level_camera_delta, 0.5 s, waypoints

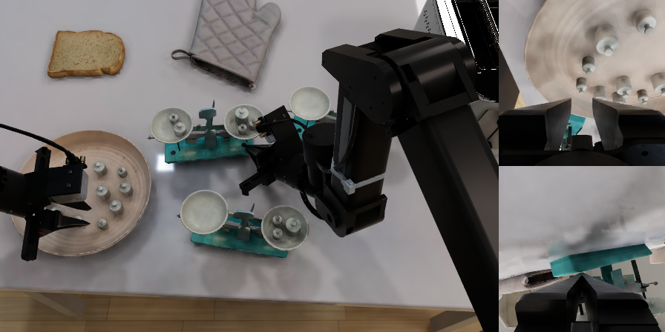R 8 681 396, -66 45 60, -73 -22 -64, 0. L -252 650 261, 58 81 4, -9 1 100, 24. Camera 711, 1 88 47, 100 -1 0

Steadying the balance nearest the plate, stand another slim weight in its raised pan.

R505513492494501497500 L516530501500500500499
